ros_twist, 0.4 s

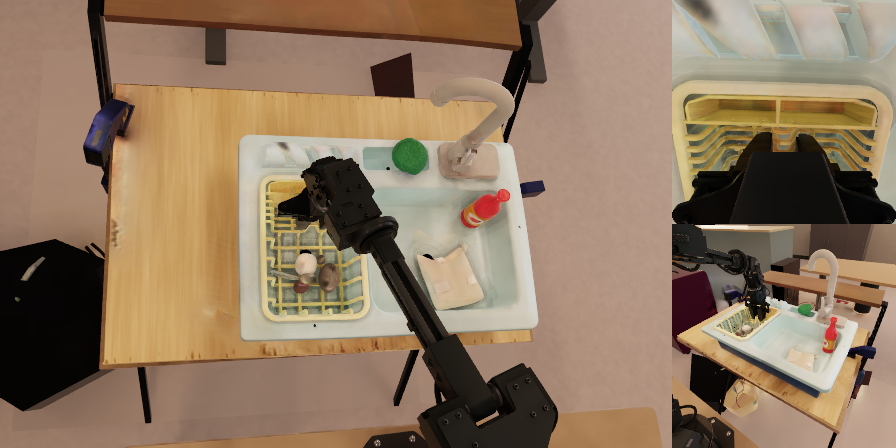R 352 109 75, 1 0 -100, -2 -100 0, 17. Camera 158 244 775, 25 -22 -94, -10 -97 20

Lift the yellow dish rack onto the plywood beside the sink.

twist: {linear: {x: -0.002, y: 0.025, z: 0.181}, angular: {x: -0.01, y: 0.03, z: 0.01}}
gripper: {position: 0.002}
